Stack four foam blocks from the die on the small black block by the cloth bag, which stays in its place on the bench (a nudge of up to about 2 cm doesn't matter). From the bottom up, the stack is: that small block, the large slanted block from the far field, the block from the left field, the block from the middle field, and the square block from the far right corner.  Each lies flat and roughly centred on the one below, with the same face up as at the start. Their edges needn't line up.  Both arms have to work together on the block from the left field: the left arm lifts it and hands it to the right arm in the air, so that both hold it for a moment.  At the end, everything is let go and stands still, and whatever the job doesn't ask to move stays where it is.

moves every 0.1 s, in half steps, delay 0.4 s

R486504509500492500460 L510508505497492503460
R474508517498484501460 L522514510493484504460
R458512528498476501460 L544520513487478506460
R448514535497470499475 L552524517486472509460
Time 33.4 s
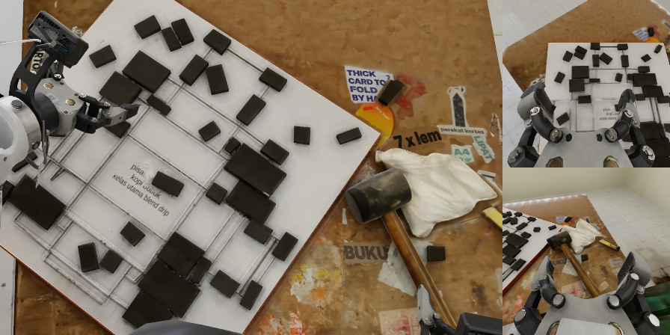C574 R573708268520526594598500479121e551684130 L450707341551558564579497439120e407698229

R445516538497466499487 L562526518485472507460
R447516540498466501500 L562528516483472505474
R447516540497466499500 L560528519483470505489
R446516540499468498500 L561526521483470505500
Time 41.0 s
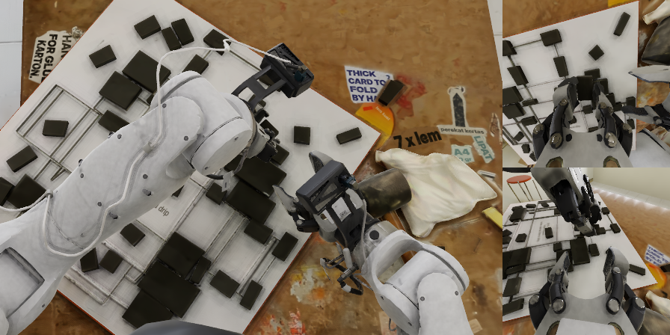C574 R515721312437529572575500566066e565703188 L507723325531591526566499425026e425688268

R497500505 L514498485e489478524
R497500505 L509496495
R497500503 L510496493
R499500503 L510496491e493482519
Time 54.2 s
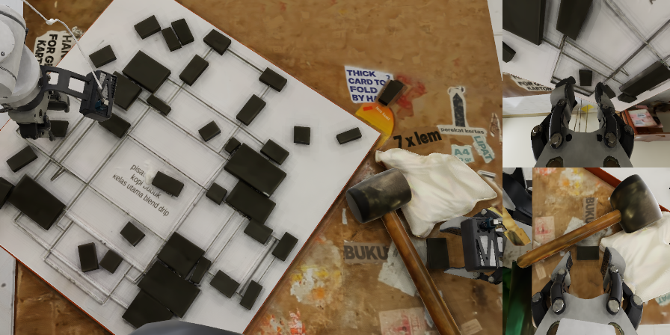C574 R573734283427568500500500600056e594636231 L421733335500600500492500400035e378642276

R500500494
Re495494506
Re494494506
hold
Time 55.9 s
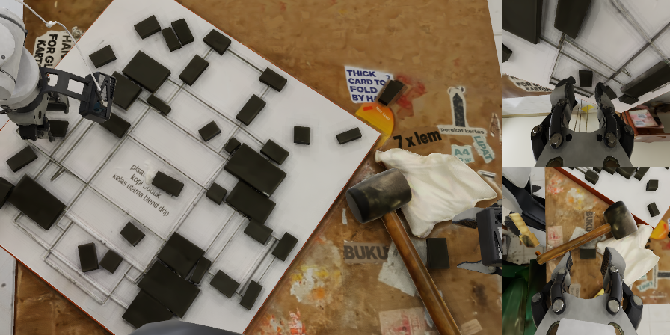C574 R573721283427569500500500600056e595625229 L421735335500600500492500400035e379643276

L500504500500500500477
L501502497500500500486
L501502497500500500491
L501502497500500500491
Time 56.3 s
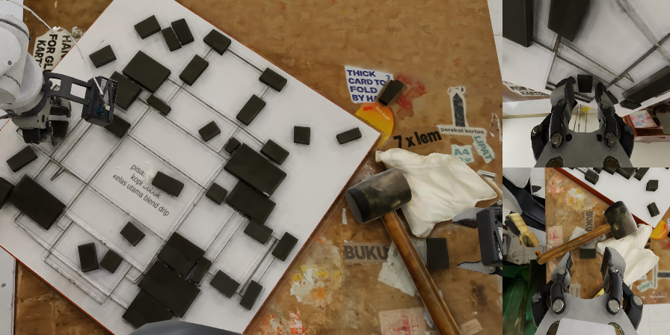C574 R573721283427569500500500600056e595625229 L421739335499600500493500400031e379644277

L500502500500500500491
L500490500
L500478500
L501450502e491470499
L503430503e488464495
L500450506
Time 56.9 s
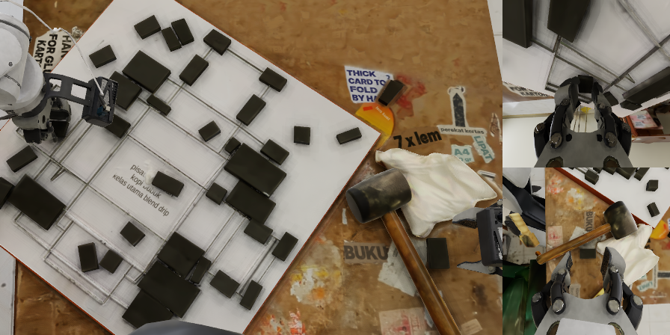C574 R573721283427569500500500600056e595625229 L421739334499600500493500400021e379644276

L501482504
hold
hold
hold
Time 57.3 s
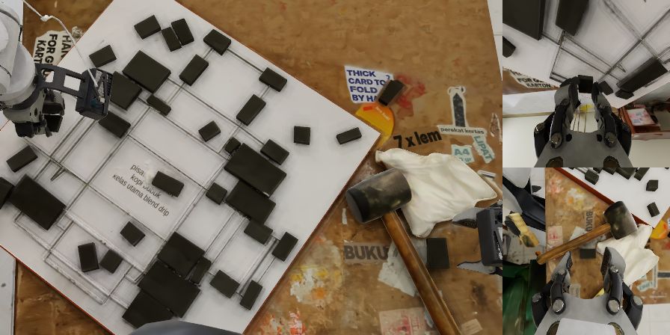C574 R573721283427569500500500600056e595625229 L420730334499600500493500400021e378640276

R487496506501506502500 L526496496500494500490
R476492510499512504500 L552494492500488500490
R464490511500518508500 L573494492499488498490
R458492513501522510500 L575494491500488500490
R454492514501524510500 L575494491500486500490
R454494514501522510500e502484493 L576494489499486498490
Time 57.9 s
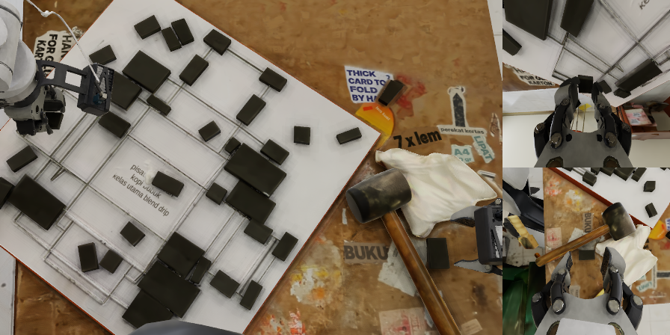C574 R572721284427568503503500600056e595624229 L423728334499600500497500400021e378639276

R454496513502522512500e501488496 L575494491500486500490
R456500512501522510500 L575492491500486500490
R456500512501522510500 L577492490501486497490
R454498513503522510500 L575492493502486499490
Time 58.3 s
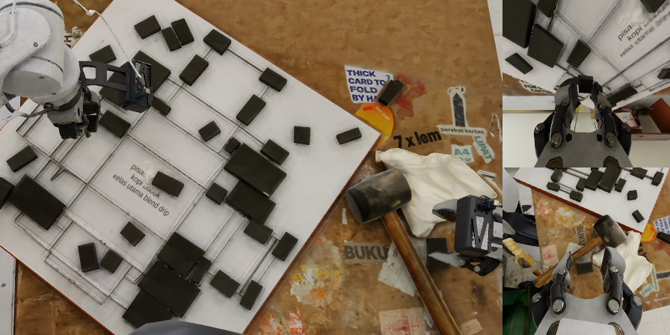C574 R563719287424563516519499598056e597622226 L438728332499600499507499400021e384641281

R454500513503522510500 L575492491500486500490
R453498511503522510500 L577492490499486498490e551494528
R452498513505524509500 L575492491500486500490e552488526
R451500511504522511500e514518485 L572492494503486501490
